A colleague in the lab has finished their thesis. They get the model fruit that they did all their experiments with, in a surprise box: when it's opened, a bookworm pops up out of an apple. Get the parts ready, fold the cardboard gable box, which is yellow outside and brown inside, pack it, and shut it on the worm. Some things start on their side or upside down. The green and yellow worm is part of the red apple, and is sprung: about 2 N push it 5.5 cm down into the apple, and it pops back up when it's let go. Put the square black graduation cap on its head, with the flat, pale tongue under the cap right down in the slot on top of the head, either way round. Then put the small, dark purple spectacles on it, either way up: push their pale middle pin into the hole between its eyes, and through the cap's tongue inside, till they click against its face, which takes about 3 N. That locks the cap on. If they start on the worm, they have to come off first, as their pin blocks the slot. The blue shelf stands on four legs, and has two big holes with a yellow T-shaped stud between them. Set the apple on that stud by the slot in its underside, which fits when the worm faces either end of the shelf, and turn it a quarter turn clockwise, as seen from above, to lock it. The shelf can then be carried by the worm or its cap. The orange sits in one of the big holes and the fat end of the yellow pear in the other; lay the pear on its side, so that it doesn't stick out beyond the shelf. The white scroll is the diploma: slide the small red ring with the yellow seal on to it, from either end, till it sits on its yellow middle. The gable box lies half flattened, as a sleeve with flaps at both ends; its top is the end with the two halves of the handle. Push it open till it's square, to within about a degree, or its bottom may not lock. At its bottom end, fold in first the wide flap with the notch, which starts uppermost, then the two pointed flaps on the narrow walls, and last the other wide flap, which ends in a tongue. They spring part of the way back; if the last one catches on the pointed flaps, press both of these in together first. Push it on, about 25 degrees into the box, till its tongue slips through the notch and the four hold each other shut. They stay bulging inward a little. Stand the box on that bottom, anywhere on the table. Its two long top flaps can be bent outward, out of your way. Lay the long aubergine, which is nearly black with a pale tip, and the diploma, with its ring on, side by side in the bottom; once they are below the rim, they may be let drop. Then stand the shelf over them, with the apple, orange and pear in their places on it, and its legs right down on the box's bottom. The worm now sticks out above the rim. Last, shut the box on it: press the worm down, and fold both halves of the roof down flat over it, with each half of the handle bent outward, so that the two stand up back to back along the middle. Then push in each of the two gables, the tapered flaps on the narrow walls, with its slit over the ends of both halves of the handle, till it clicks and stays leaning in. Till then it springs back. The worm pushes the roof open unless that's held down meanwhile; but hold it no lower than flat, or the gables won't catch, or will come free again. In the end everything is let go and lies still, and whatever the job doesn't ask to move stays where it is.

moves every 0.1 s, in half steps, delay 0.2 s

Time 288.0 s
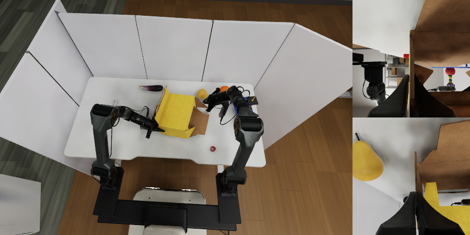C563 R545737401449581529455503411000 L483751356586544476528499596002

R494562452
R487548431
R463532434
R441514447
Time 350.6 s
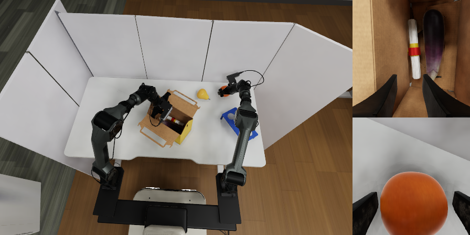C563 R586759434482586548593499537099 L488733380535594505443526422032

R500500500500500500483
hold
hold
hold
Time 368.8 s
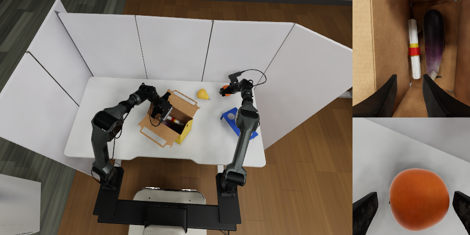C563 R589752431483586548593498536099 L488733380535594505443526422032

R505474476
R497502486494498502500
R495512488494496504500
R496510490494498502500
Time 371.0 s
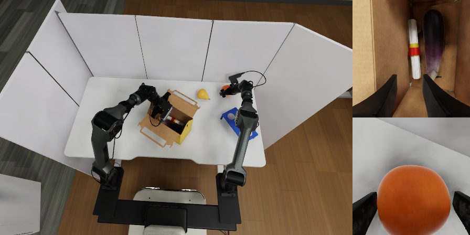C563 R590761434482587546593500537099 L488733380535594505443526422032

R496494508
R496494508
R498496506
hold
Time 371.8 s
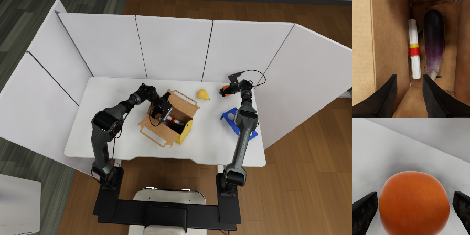C563 R589760435482586548593499537099 L488733380535594505443526422032

R500502498500500500478
R500502498500500500491
R500502498500500500492
R500500498500500498493
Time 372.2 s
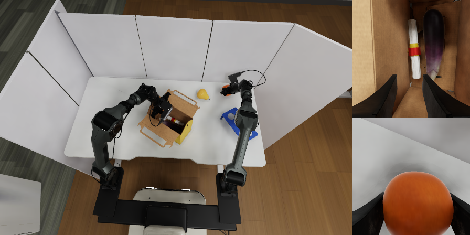C563 R589760435482586548593499536072 L488733380535594505443526422032

hold
hold
hold
hold
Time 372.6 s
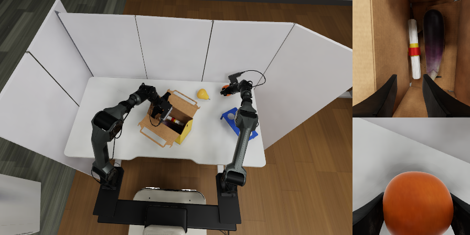C563 R589760435482586549593499536071 L488733380535594505443526422032

hold
R500480498 L500474500
R500460496 L500448498
R496440464492498494490 L498410496
R495424434486496491490 L493382488
R493428392475492483490 L487390473499478488509
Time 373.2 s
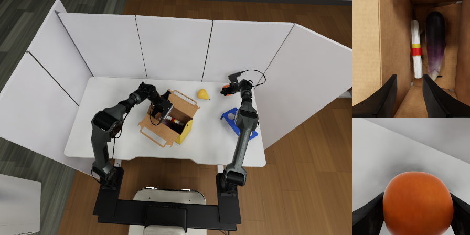C563 R589757433483587547593498537071 L488727381536593505444526421032

R492440364469490477490 L482410459495456474509
R493452346463490474490 L480436449492438462513
R493456342461490474490 L483452447492430456509
R495458342461492474490 L484456449492426454513
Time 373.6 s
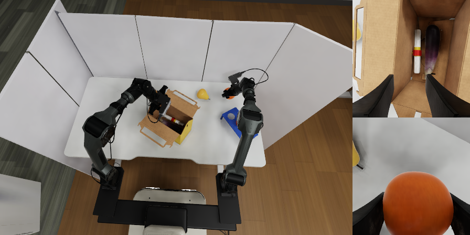C563 R587746414490594532590495543071 L486712374543590510461529413045

R494456340463492474490 L484454451492424454509
R496468366469492477490 L482452451492424452513
R499480392473494481490 L483452447492424452509
R501490438483498489490 L486454451494432456511
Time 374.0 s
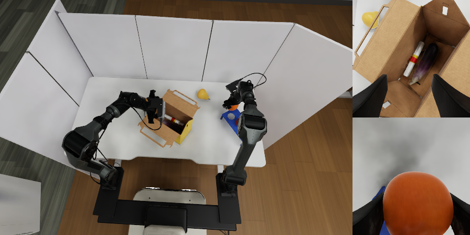C563 R585738387504599511586492551071 L481705364555578530513527405064

R503496470492500494490 L486458457494438460507
R504496490 L486464465496446466508
R504496496 L486468469496452468505
R504496498 L487470471499456472508
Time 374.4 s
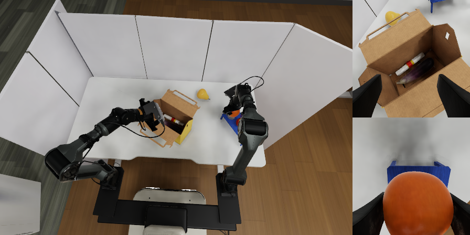C563 R585738381507600506585491552071 L479700357557569545547518413075

R504496498 L489470473499460474505
R504496498 L489470473499460474507
R502496498 L487472473499460474505
L483480477497466480505
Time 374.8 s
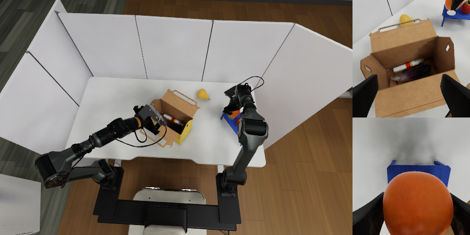C563 R585737381507600506585491552071 L477695351553562558570507429085

L483484483499470484500
L488488491502482492500
L492492496502490496500
L494496500
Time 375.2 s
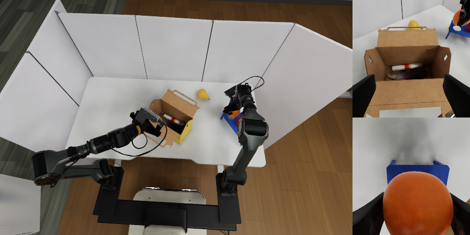C563 R585737381507600506585491552071 L476693348549558565581499441088

L496496500
L498496500
L498496500
L498496500
hold
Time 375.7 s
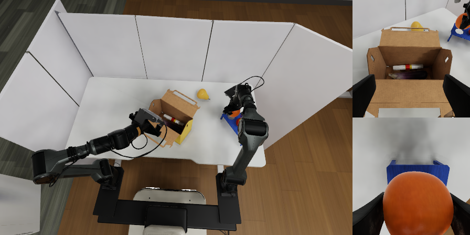C563 R585737381507600506585491552071 L476693348548558566581499441088

hold
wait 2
R504514496
R508528492
R508542490
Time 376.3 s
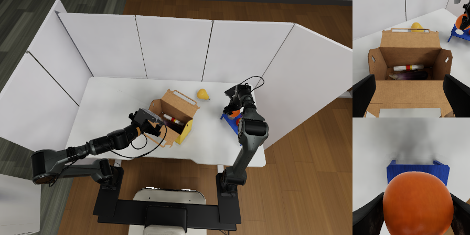C563 R585737381507600506585491552071 L475692348548558566581500441088

R510546496
R508542502
R506540504
R504532504
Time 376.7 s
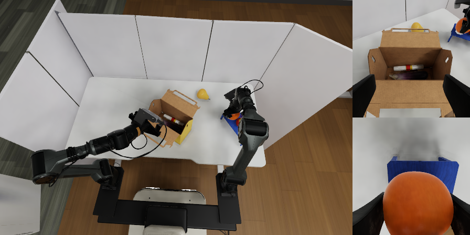C563 R586742379507600505585491551071 L475692348548558566581500441088

R504524504
R504518504500500498518
R504516502500500500518
R502516502498500500512
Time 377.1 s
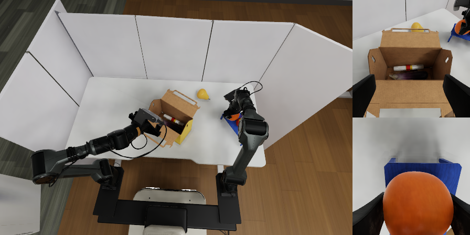C563 R586744379507600506585491552076 L475692348548558566581500441088

R502516502
R500512500
R502506502
hold
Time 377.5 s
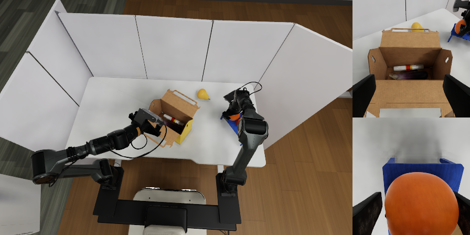C563 R586746379507600505585491552088 L475692348548558566581500441088

hold
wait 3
R498500500500500500509
R498500500500500500509
R498500500500500500505
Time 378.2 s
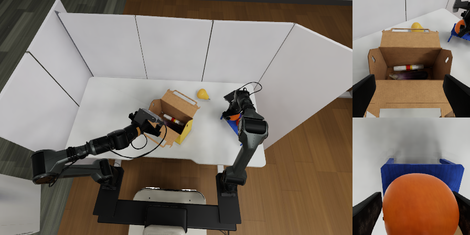C563 R586746379507600505585491551094 L475692348548558566581500441088

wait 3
R498476502
R498452502
R485422521
R472400537
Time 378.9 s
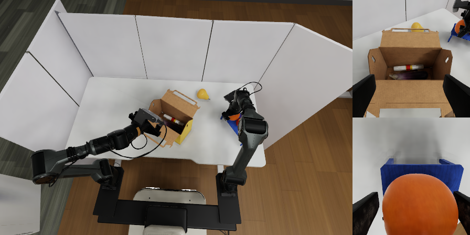C563 R587745380508600506585491551096 L475692348548558566581500441088

R431426573514484499500
R396466597526468501500
R373508612534456500500
R366524623540452500500
